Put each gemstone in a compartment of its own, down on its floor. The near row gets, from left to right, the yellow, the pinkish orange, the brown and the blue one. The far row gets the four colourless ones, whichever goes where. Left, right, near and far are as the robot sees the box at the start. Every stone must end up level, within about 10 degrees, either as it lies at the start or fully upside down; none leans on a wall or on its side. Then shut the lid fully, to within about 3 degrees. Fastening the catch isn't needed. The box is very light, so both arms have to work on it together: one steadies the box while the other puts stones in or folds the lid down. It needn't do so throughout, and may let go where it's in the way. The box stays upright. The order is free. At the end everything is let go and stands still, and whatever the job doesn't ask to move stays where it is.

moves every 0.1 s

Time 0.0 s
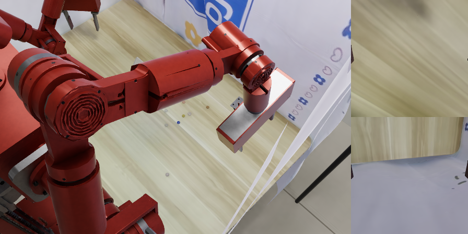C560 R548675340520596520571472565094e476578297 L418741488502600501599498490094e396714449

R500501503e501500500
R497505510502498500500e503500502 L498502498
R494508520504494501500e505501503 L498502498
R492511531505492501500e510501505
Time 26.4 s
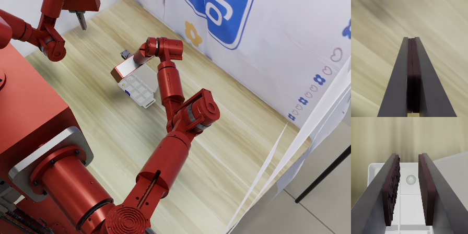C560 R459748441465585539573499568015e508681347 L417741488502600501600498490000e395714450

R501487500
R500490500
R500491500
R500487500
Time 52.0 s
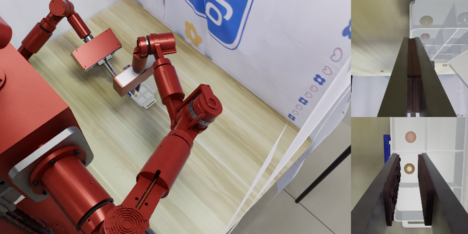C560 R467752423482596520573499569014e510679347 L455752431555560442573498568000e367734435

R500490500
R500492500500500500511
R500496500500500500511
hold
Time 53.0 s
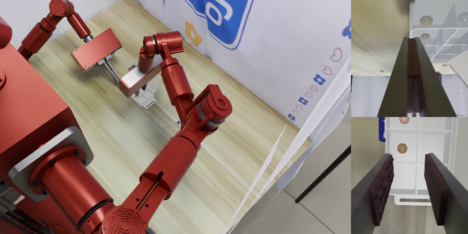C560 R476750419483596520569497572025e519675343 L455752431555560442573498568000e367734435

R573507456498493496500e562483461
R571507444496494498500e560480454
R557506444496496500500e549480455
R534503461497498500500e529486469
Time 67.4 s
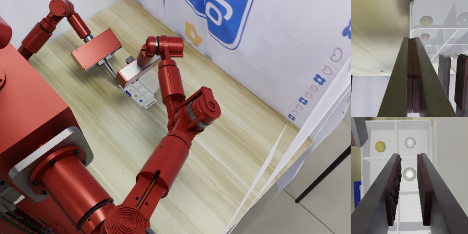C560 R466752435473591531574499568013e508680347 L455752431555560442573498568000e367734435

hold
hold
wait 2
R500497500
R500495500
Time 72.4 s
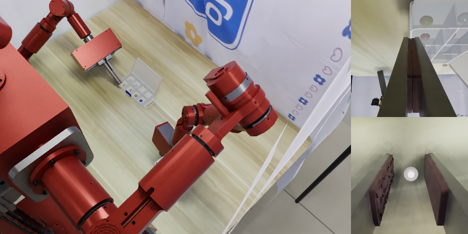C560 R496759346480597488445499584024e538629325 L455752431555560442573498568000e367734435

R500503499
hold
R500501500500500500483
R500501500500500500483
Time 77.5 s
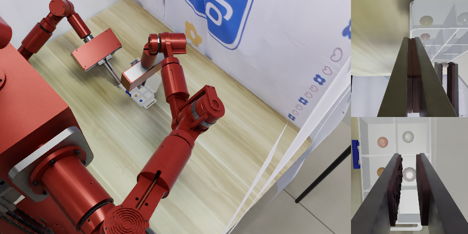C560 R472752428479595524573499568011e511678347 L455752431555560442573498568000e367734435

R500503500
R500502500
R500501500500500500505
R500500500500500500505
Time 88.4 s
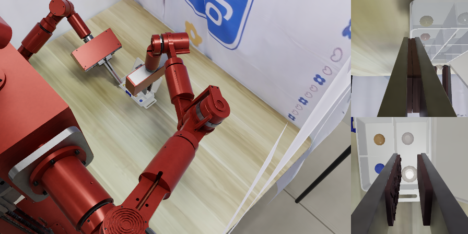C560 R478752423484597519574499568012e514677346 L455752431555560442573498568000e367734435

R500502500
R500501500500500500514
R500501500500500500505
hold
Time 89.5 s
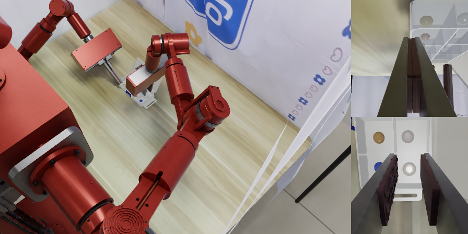C560 R478753422484597518574499568018e514677346 L455752431555560442573498568000e367734435

R500490500
R500493500
R500496500
R500498500
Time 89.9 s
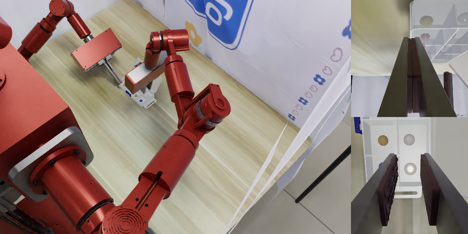C560 R478749422484597518573499568018e514676346 L455752431555560442573498568000e367734435

hold
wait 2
R501495503500502500500
R502490507501503501500
R502489508502503502500
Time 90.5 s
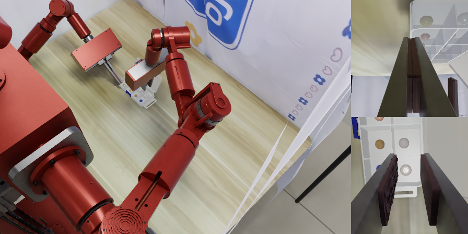C560 R478747424483597520575499566018e515674346 L455752431555560442573498568000e367734435

R502490508502503501500
R502490509502503501500
R502489509502504501500
R502492506501503501500
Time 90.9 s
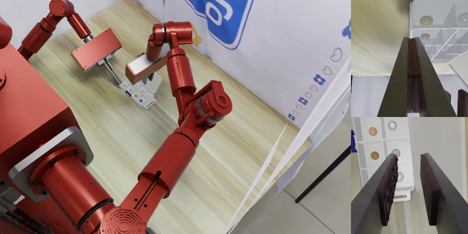C560 R479742427483596523579499562018e515672347 L455752431555560442573498568000e367734435

R502492507501502501500
R503491509502503501500
R503490509502504501500
R503493506501503501500
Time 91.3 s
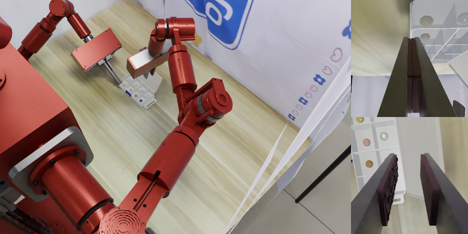C560 R480739431483595526582499558018e514670347 L455752431555560442573498568000e367734435

R505495507502502501500
R507496510502502501500
R509496511501503501500
R506496508
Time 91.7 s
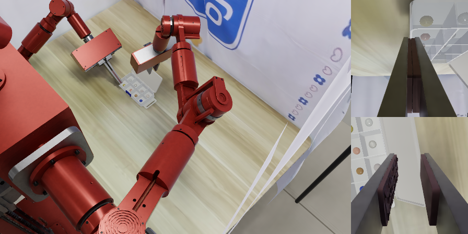C560 R483737435482594529584499555018e514669348 L455752431555560442573498568000e367734435

R506498507501501501500
R508500509
R510500509501502500500
R507499507
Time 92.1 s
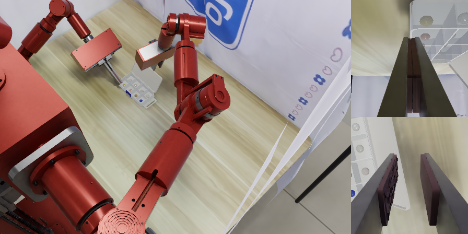C560 R487737438482594530585499553018e512667349 L455752431555560442573498568000e367734435

R507502507501501501500
R508504509
R509505509501502500500
R505502506
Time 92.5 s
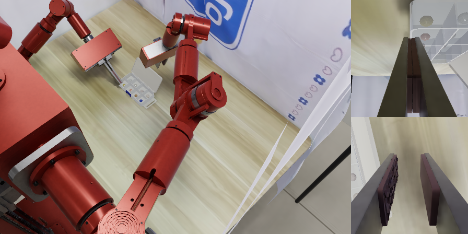C560 R490738441482593532586499551018e510666350 L455752431555560442573498568000e367734435

R502507502
R500512501
R500513501
R500510500
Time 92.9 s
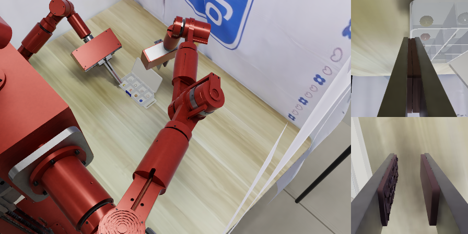C560 R491742442482593532586499551018e509668350 L455752431555560442573498568000e367734435

R496507496
R493506493
R494505494
R494499494
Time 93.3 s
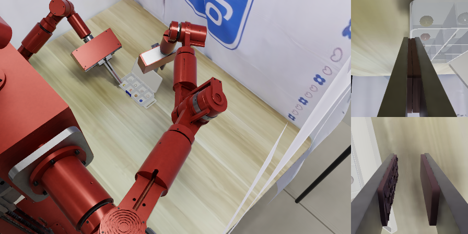C560 R488743440482593533586498551018e511671349 L455752431555560442573498568000e367734435

R493493493
R496495495
R495496494
R492495492498500500500
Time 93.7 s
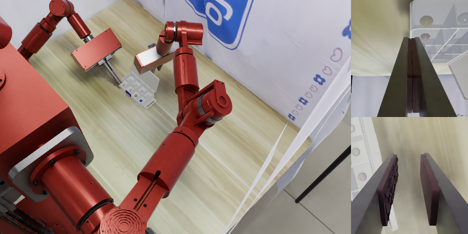C560 R485741437482593532586499551018e514672347 L455752431555560442573498568000e367734435

R495497495
R495498495499500499500
R491498492499500498500
R494499494
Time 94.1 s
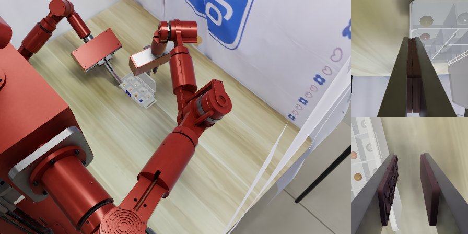C560 R482740434483594530586499551018e514672347 L455752431555560442573498568000e367734435

R495500494498500499500
R492501492
R492502492498500499500e497505500
R493503493498500499500
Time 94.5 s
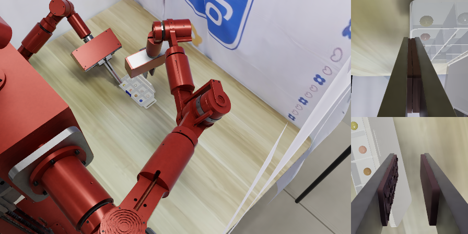C560 R480741431485595527586499551018e513672347 L455752431555560442573498568000e367734435

R493505493498500499500 L500497500
R493505493498500499500 L500493500
R494505494498500499500 L497492504
R494505495498499499500 L494492506
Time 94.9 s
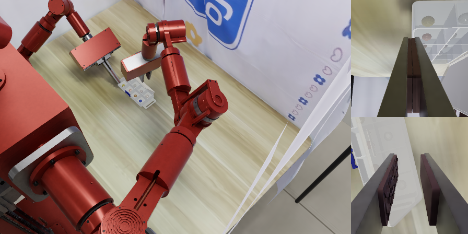C560 R477743429486596525586499551018e512673348 L453751432554562442574499568000e367734436

R495506496498500499500 L493493508
R496506496498500499500 L492495510
R498503497 L495497506
R497504498 L495496506500500500524
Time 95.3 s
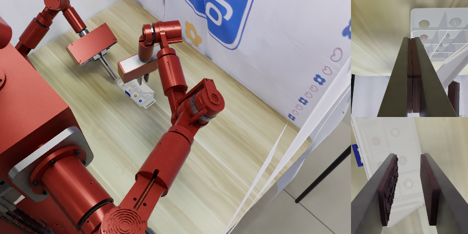C560 R475745427487597522586500551018e510674348 L450749435554562442574500568006e365734439

R496507497499500499500 L493495509500500500524
R498505497 L496496507500500500512
R497505498 L496496507
R497508497 L494494509
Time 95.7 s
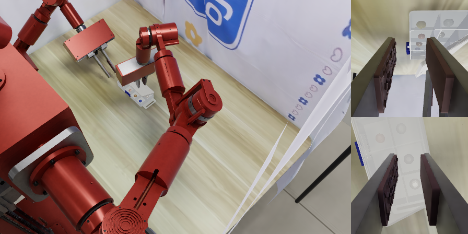C560 R473747426488597521586500551018e510675349 L447747438553562442574499568024e365733442

R498505498 L496496506
R499505499 L498497505
R498508498 L497495507e503499502
R498508498 L497495507e504499501
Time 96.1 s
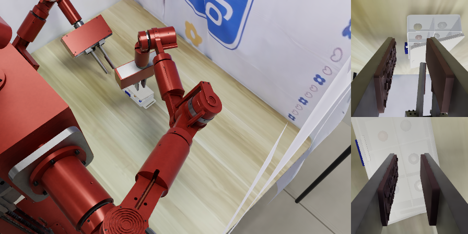C560 R472750425488597521586500551018e510677348 L446746441553562443573500568024e365732444

R499507499 L498496505
R499506499 L499496503
R500505499 L499496501
R500499500 L500496500
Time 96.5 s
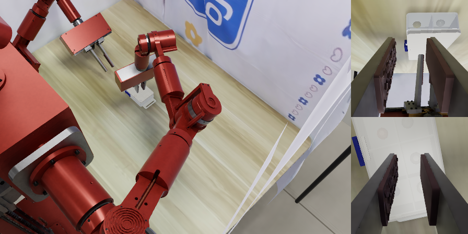C560 R472752425488597521586500551018e509678348 L445745442553562442574500568024e366732444

R500494500 L500496500
R500492501500500499512 L500496501
R500492500500500499512 L501497500
R500493500 Le505500496
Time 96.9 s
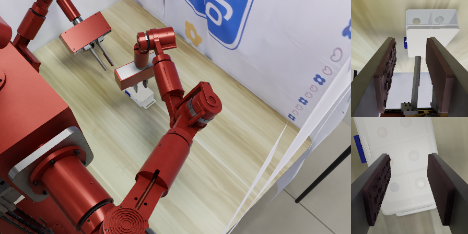C560 R473750425489597521586499551030e510677348 L445743442553562442574500568024e366731445

R500494500 L500498500e505500496
R500494500 L500498500
R500496500
R500497501500500500510
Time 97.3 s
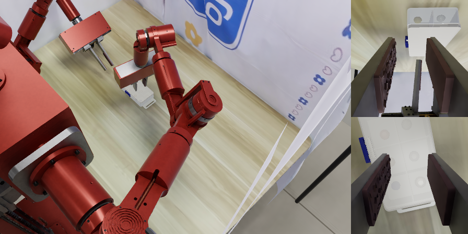C560 R472748425489597521586499551033e510676348 L445743442553562442574500568024e367731444

R500496500500500500510 L501499500
R499496500 L500499500
R500496500 L500499500
R500497500
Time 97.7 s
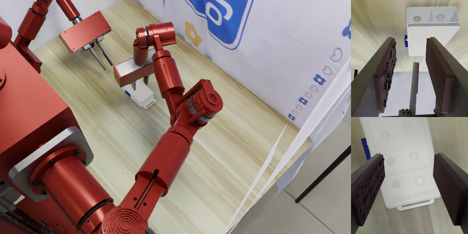C560 R472746425489597521586499551040e510675348 L445743442553562442574500568024e367731444

R500497500 L500499500
R500497500 Le506500495
R500498500 Le506500495
R500498500
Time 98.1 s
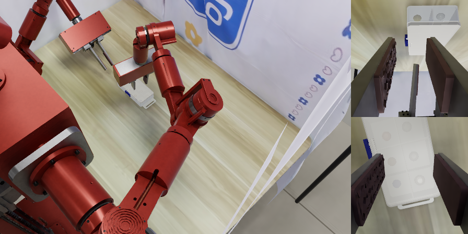C560 R472745425489597521586499551040e510674348 L445742442553561442574500568024e369731443

R500497500
R500497500 L500499500
R500498500
R500498500
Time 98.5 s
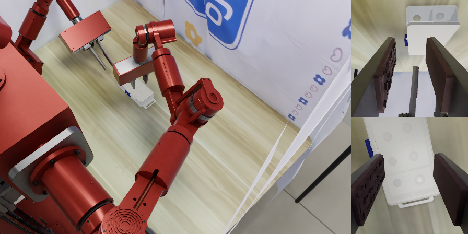C560 R472744425489597521586499551040e510674349 L445742442553562442574500568024e369731443

R500498500
R500498500
R500497500 Le506500495
R500498500 L500499500e506500495
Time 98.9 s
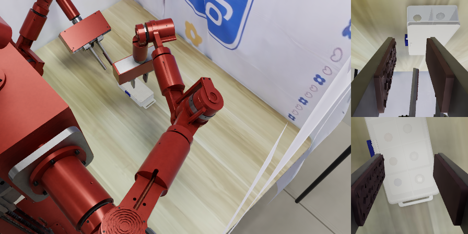C560 R472743425489597521586499551040e510673349 L445742442553562442574500568024e370731442

hold
hold
hold
hold
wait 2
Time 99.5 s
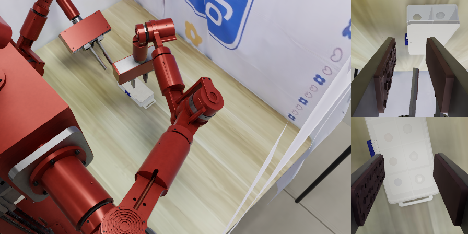C560 R472743425489597521586499551040e510673349 L445742442553562442574500568024e370731442

hold
hold
hold
hold
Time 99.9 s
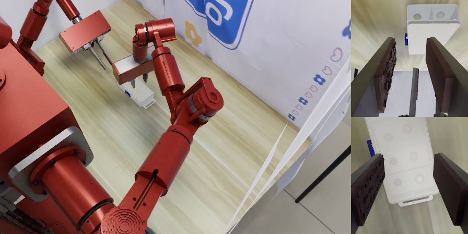C560 R472743425489597521586499551040e510673349 L445742442553562442574500568024e370731442

hold
hold
hold
hold
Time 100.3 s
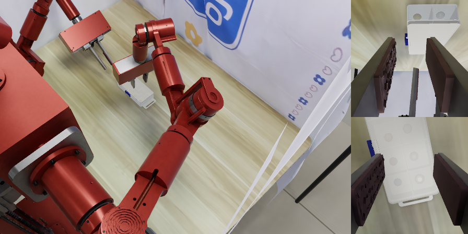C560 R472743425489597521586499551040e510673349 L445742442553562442574500568024e370731442

done
